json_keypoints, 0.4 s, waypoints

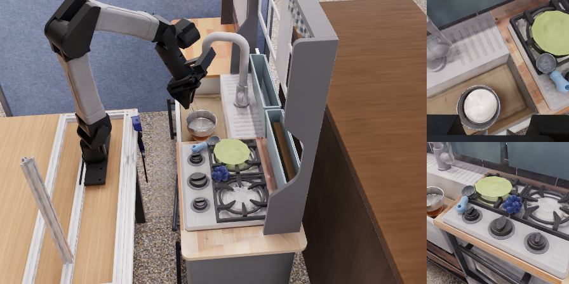R 261 137 62, 45 -21 -87, -42 -91 0, 26. Camera 250 -908 899, 6 72 -69, 100 -9 -1
{"arm": {"points": [207.1, 162.4, 165.6, 271.0, 158.3, 61.6, 251.9, 116.6, 61.6]}}

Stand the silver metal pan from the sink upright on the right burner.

{"arm": {"points": [232.1, 151.9, 84.2, 294.6, 146.9, -20.6, 275.5, 105.8, -20.2]}}
